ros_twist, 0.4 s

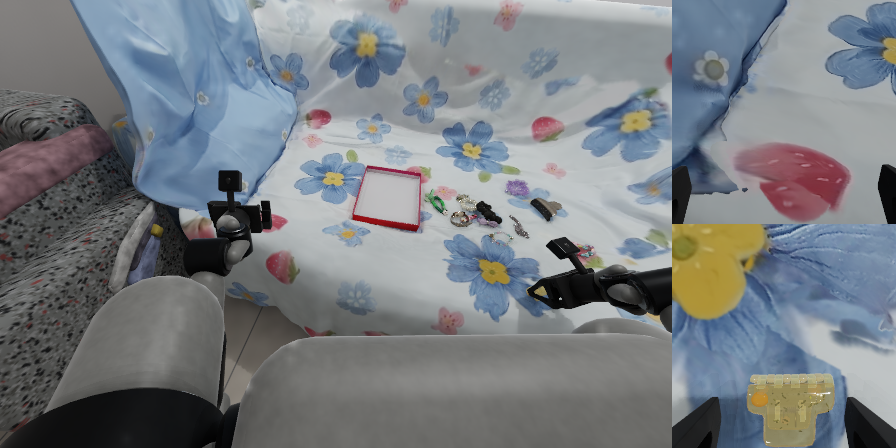R 369 -450 56, 45 13 -88, 26 -97 -1, 58. L 540 272 181, 93 1 -37, 1 -100 0, 89. Base. Camera 60 62 617, 69 -1 -72, -1 -100 1

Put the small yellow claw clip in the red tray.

right_twist: {linear: {x: 0.001, y: -0.010, z: -0.015}, angular: {x: -0.04, y: 0.00, z: -0.01}}
right_gripper: {position: 0.058}
left_twist: {linear: {x: 0.000, y: 0.000, z: 0.000}, angular: {x: 0.00, y: 0.00, z: 0.00}}
left_gripper: {position: 0.089}
cmd_vel: {linear: {x: 0.000, y: 0.000}, angular: {z: 0.000}}
